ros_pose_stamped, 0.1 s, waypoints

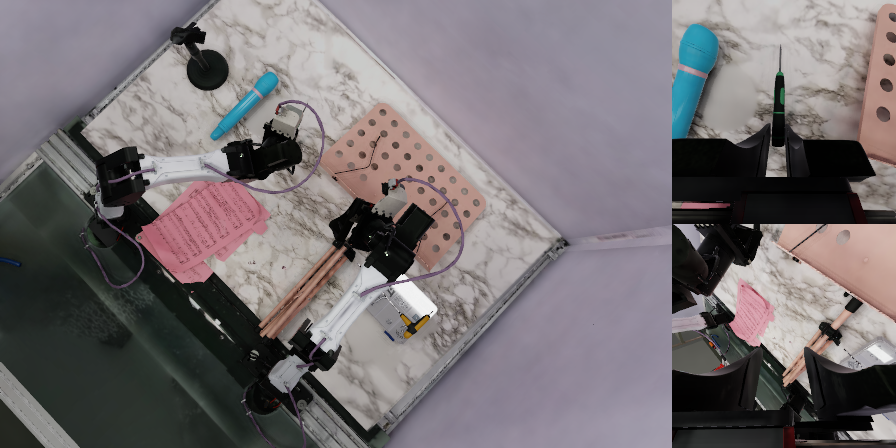R 397 -157 221, 6 67 -74, 42 -69 -59, 57. L 457 114 64, 70 24 -67, 34 -94 2, 17. Camera 326 -212 1408, 5 6 -100, 71 -71 -1
right_pose: {position: {x: 0.3968, y: -0.1571, z: 0.2213}, orientation: {x: -0.913, y: -0.189, z: -0.107, w: 0.346}}
right_gripper: {position: 0.0566}
left_pose: {position: {x: 0.4572, y: 0.1142, z: 0.0640}, orientation: {x: -0.899, y: -0.159, z: -0.403, w: 0.063}}
left_gripper: {position: 0.0174}

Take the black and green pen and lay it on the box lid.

right_pose: {position: {x: 0.4078, y: -0.1121, z: 0.2343}, orientation: {x: -0.905, y: -0.090, z: -0.097, w: 0.404}}
right_gripper: {position: 0.0570}
left_pose: {position: {x: 0.4349, y: 0.1038, z: 0.1146}, orientation: {x: -0.895, y: -0.172, z: -0.411, w: -0.012}}
left_gripper: {position: 0.0000}
